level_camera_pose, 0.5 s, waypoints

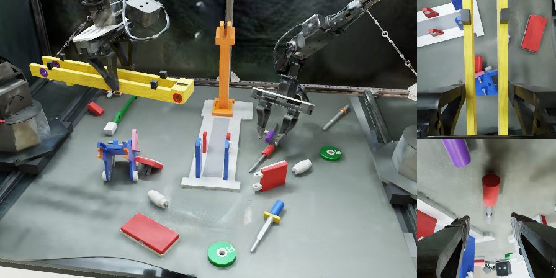R 147 540 802, -27 88 -39, 83 1 -56, 36. L -166 339 707, 23 97 -8, -35 1 -94, 47. Camera 587, 0 56 83, 100 0 0
R537635451473588461583501444036 L458585427523597492465501406047

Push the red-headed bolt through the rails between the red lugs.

R537644451473588461583500444035 L459585427523597492465501406004
